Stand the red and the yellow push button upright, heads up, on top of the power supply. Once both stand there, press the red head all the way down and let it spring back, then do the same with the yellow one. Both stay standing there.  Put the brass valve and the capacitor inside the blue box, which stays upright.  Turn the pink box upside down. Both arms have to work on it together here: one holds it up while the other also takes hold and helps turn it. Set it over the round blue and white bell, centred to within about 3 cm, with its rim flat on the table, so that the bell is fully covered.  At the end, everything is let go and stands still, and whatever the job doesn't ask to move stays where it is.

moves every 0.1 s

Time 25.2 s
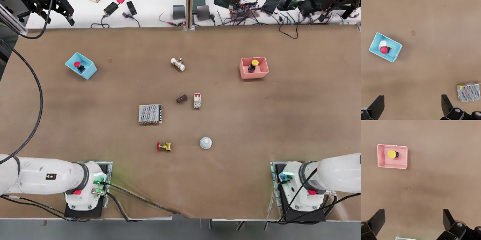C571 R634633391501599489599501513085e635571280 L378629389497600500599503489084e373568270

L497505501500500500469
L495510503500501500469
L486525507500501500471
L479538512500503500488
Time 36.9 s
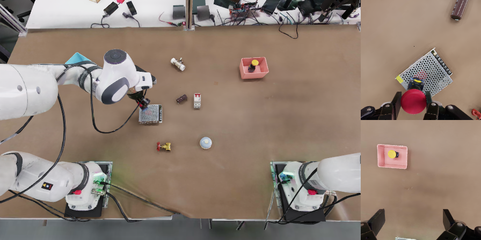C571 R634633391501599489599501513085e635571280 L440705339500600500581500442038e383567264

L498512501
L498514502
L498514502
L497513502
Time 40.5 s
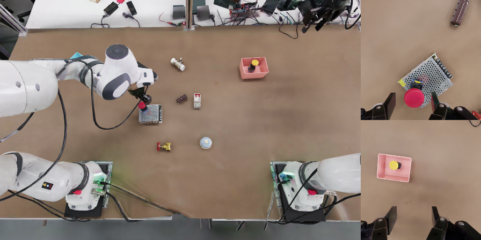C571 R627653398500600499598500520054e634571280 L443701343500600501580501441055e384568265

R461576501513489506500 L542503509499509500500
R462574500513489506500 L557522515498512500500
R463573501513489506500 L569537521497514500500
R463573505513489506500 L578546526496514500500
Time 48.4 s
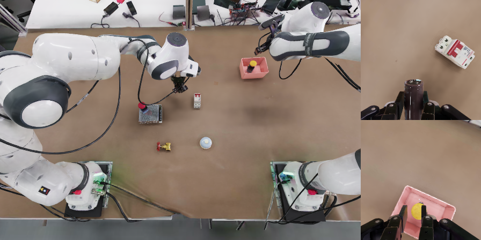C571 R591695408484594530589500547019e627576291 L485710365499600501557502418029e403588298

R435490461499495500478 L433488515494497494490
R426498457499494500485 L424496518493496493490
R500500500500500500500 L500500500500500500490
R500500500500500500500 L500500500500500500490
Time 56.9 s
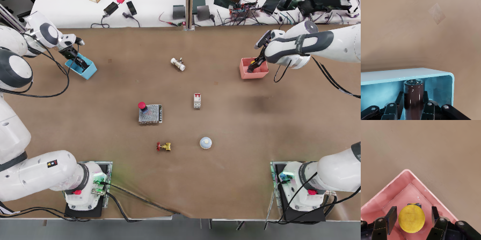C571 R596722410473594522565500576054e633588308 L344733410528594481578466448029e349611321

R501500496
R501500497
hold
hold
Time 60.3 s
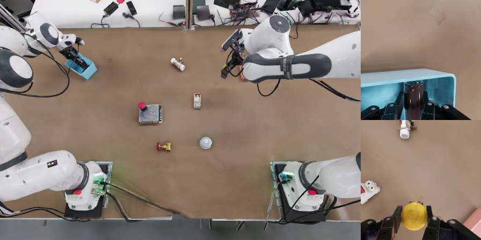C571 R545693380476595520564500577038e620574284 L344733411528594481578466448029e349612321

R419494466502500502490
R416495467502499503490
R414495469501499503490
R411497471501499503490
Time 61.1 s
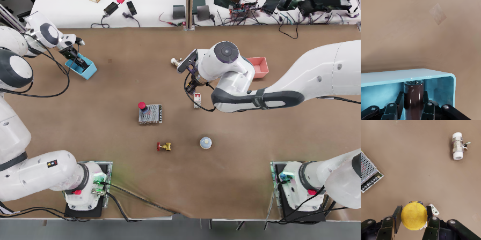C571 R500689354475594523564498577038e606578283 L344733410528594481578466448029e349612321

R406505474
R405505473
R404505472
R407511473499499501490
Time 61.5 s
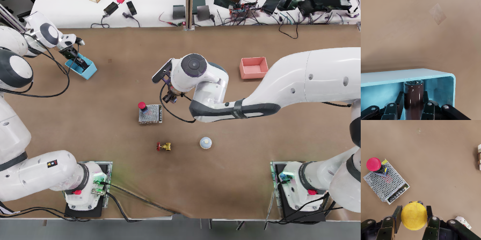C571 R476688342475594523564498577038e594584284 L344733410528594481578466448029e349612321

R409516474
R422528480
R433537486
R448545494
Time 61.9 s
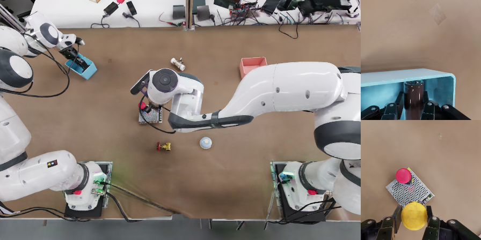C571 R458693333475594522563499577038e582594285 L344733410528594481578466448029e349612321

R459547498
R469539502
R474530502
R478517503
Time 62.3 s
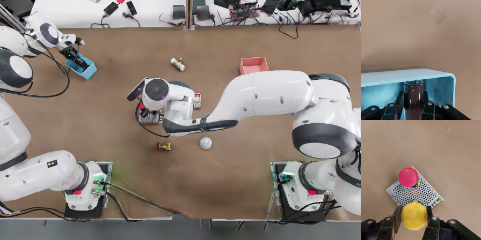C571 R453704332477595522564498577038e576602286 L344733410528594481578466448029e349612321

R480510502500499503490
R482506502500499503490
R483506501500498503490
R484507501500498503490
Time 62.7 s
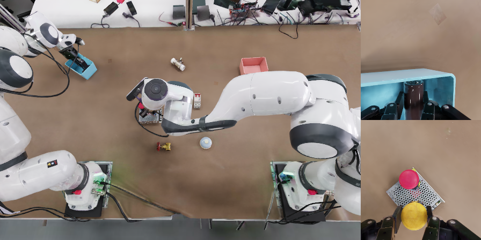C571 R452704332476595522564498577038e575603286 L344733410528594481578466448029e349612321

R485507501
R486507501
R489506501
R492503501
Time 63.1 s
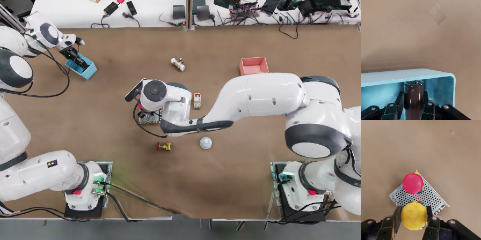C571 R449706332474594522563500577038e574606287 L344733410528594481578466448029e349612321

R496500501
R499498500
R501497499
R502498499
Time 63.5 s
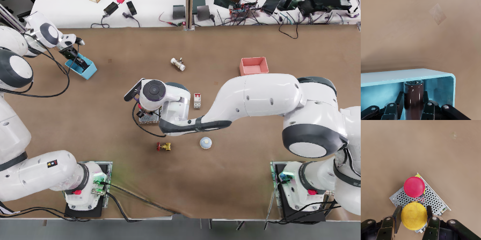C571 R447706333473594522563500578038e573607287 L344733410528594481578466448029e349612321

R503498498
R503499498
R503499498
R503499498
R503499498
R503499498
R504502498
R504505497
R505509496
R505513496499501499490
R505514496
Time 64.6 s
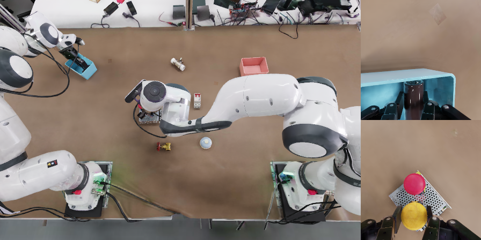C571 R448708332474594521562499578038e573607287 L344733410528594481578466448029e349612321

R504514497
R502511499
R500509500
R500507501
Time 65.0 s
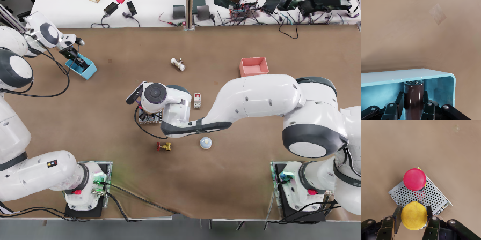C571 R449710331475595521562499579038e573607287 L344733410528594481578466448029e349612321

R499506502
R499506502
R499505502
R499505502
R499504502
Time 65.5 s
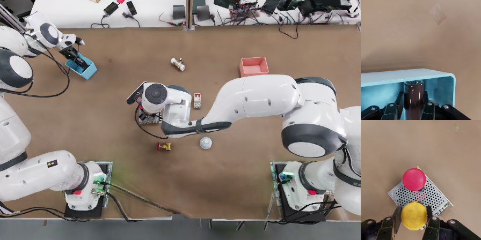C571 R449711331474594521563500578038e573607287 L344733410528594481578466448029e349612321

R499502501
hold
hold
hold
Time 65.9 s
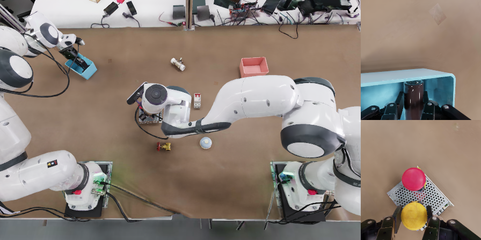C571 R449711331474594521563500578038e572608287 L344733410528594481578466448029e349612321

hold
R500499502
R500499501
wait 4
R499499500500500500517 L500500500500500500514
R500499500500500500517 L500500500500500500509
R500499500500500500517 L500500500500500500509
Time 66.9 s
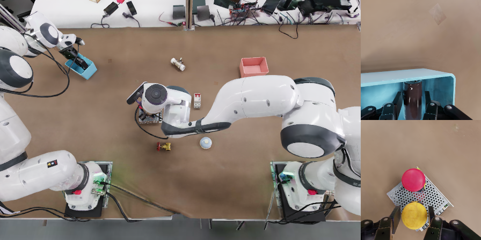C571 R449711332474594521563500578049e572608287 L344733410528594481578466448037e349612321

R500500500500500500511
hold
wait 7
R501494500 L499494500
R501488500 L499488500
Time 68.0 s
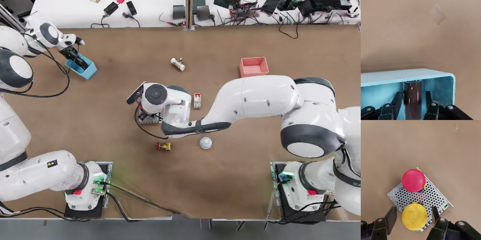C571 R449711332474594521563500578055e572607287 L344732410528594481578466448038e349611321

R502473500 L497470501
R503460501 L496455502
R515457505499498498500 L497442501
R526461509498497497500 L498436499500500500500
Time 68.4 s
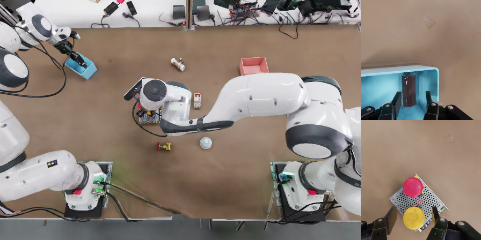C571 R449702334473593524563499577055e575604287 L343720411528594481577466446038e350606319

R546475518496493496500 L507444490500502500500
R564490526494491495500 L517455482501503501500
R580501531492489494500 L533472466502506501500
R587504533492488495500 L547485451503508502500
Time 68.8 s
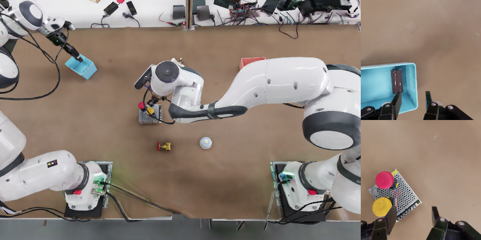C571 R464698346477595521558496582055e583597291 L348705408528594480575466443038e353597312

R587504531492487496500 L556492438504511503500
R586503529493487497500 L561493431505513504500
R584502526493487497500 L562492426506513504500
R583502526493487497500 L561491426507513504500
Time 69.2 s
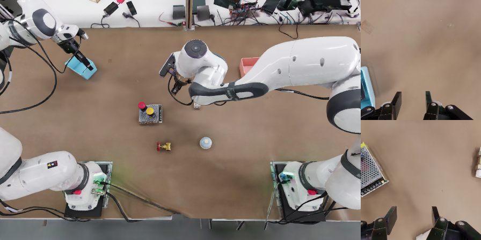C571 R489701361480597514547497588055e596591297 L368702391523595479568469433038e361583300

R581501526493487497500 L559490427508513504500
R580501527493487497500 L559490428508513503500
R580501526493488497500 L559489430508513503500
R579501526493488497500 L559489432508512502500
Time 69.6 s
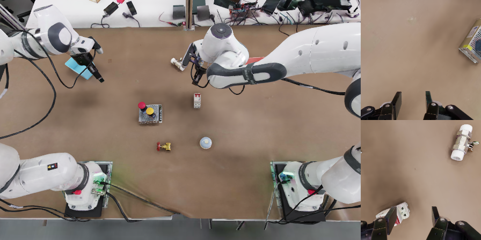C571 R513703375484598509537498593055e607588300 L387699371517596480558474423038e370572283

R578501526493487497500 L559489434509512502500
R577501526492487497500 L558489435509512502500
R575500526492487497500 L558489436509512502500
R573500527492487498500 L558488437509512502500
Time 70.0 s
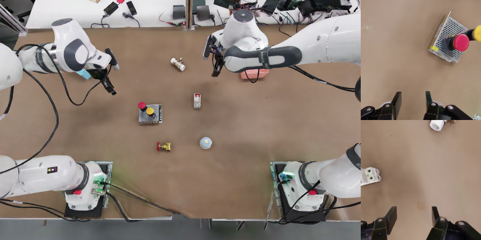C571 R539706388490599504526499597055e615588304 L407696352512598481547478414038e378567266

R570499529493488499500 L557489438509512501500
R568499532493488499500 L557490440509512501500
R567501535492488499500 L557493441510511501500
R566503537492487499500 L558496441510510502500
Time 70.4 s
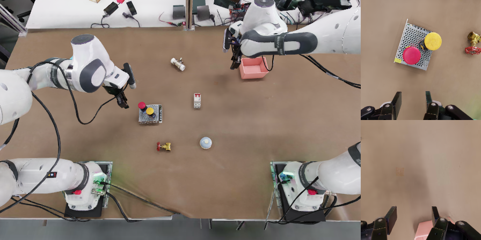C571 R564706399495600499515502599055e623588307 L426694332507598484533483407038e382566249

R564506541492487500500 L559503442510510501500
R563509543493487500500 L559508443509510501500
R558512541493488500500 L557518446509510500500
R554513539494488499500 L556526448508510500500
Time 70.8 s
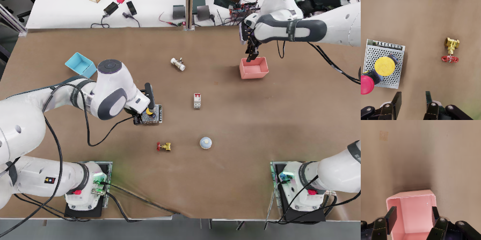C571 R586707411499600493504507600055e628594313 L444698314502600491520490402038e383567240

R542515532495490499500 L555535451507510500500
R532517527496491500500 L556543452506511499500
R519516518496492501500 L554546456504510499500
R512514512497494501500 L551547460503510499500
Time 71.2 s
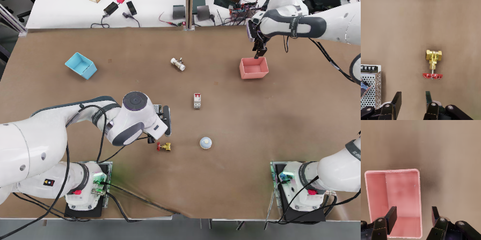C571 R597712419501600491498509600055e631600318 L458708299498600499508499400038e387568244

R505508507497495501500 L546541467501508498500
R501503504498496501500 L543535472499506497500
R499500502498496501500 L536524482498504496500
R498499500498497502500 L531517488497502496500
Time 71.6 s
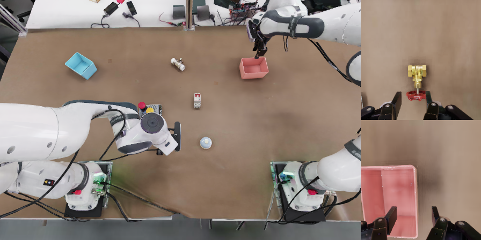C571 R598714421502600491497509600055e631602320 L466718290497600501499501400038e392568260

R498499499498497502500 L523509494497501496500
R498499499498497502500 L517504499499499496500
R498500500498497502500 L513501502500499497500
R497500500498498502500 L511500504501499497500
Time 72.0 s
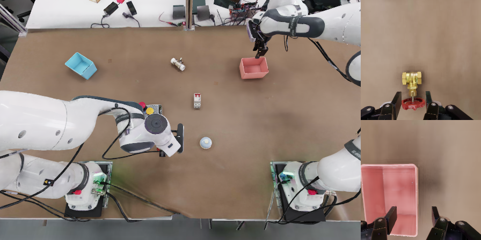C571 R599713420502599490495510599055e631602320 L469720288497600499498499400038e393570266

R496501500 L510500503501499497500
R497501500 L510500503500499497500
R498501500 L509500501
L507501500
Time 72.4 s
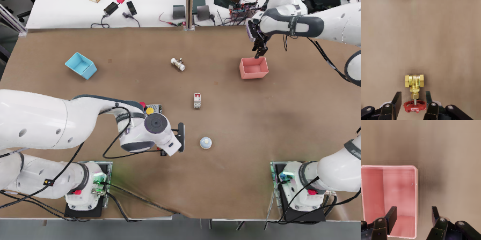C571 R598714421501599489494511599055e631603321 L470720289499600500499500400038e393570266

L504501499
R499499498 L502501498
R498499498 L501501498
R498499498
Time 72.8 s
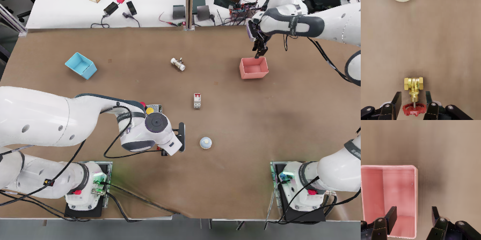C571 R598714421501599489494511599055e631604321 L471720289500600499499499400038e393570268

R499499498
R499499498
hold
hold
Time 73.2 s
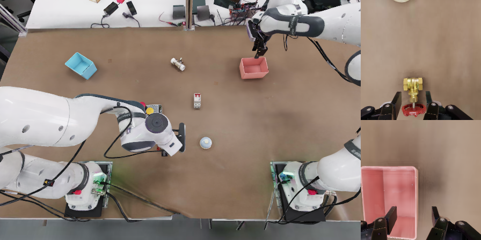C571 R598714421500599489494511599055e631604321 L472720289500600499499499400038e393570268

hold
hold
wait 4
R501504499500500499486 L500505502501499500526
R501509498500500499486 L502510503501498500526
